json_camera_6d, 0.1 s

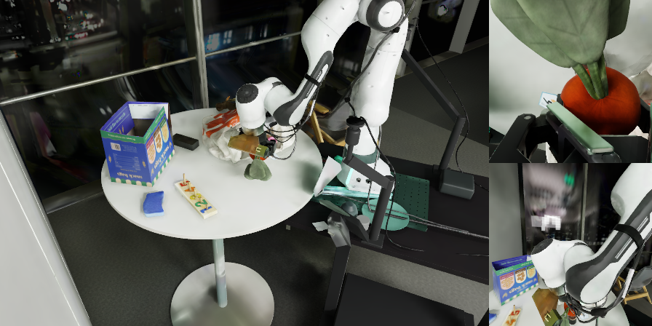R 57 -43 1408, 13 49 86, -91 -29 30, 72. Camera 873, -1 -82 -58
{"arm": {"position": [0.057, -0.043, 1.408], "rotation": [-0.402, 0.821, -0.406, -0.906, -0.294, 0.303], "gripper": 0.072}}

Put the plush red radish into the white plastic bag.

{"arm": {"position": [0.058, -0.045, 1.410], "rotation": [-0.404, 0.820, -0.404, -0.906, -0.297, 0.302], "gripper": 0.032}}
